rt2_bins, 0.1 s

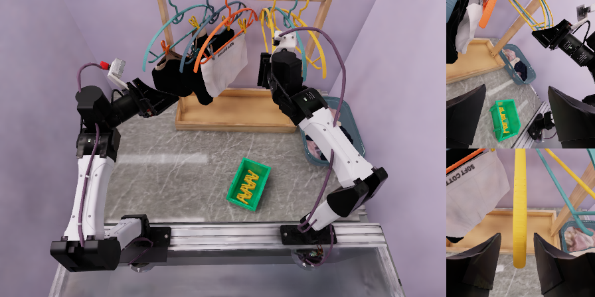R 421 -145 425, 98 -1 -21, -1 -100 1, 46. L 294 167 440, 68 -74 2, -56 -50 66, 86. Camera -192 22 954, 52 -2 -85, -2 -100 1

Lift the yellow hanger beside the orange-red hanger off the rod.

0 128 128 128 128 128 128 122 128 128 128 128 128 128 0
